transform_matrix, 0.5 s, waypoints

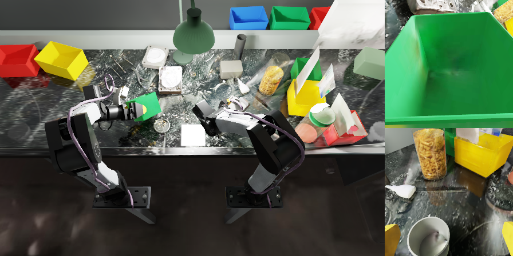R 310 -215 119, 61 -72 -33, -77 -64 -1, 94. L 328 204 102, 44 -73 -52, -34 -67 66, 80. Camera -181 -16 890, 48 0 -88, 0 -100 0
right matrix: 0.209 -0.768 0.606 0.310 -0.258 -0.641 -0.723 -0.215 0.943 -0.005 -0.332 0.119; gripper: 0.094
left matrix: 0.831 -0.345 0.437 0.328 0.109 -0.669 -0.735 0.204 0.546 0.658 -0.518 0.102; gripper: 0.080

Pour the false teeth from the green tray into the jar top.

right matrix: 0.207 -0.768 0.606 0.310 -0.258 -0.640 -0.723 -0.215 0.944 -0.006 -0.331 0.119
left matrix: 0.480 -0.667 0.570 0.365 -0.104 -0.689 -0.718 0.234 0.871 0.285 -0.400 0.090; gripper: 0.039
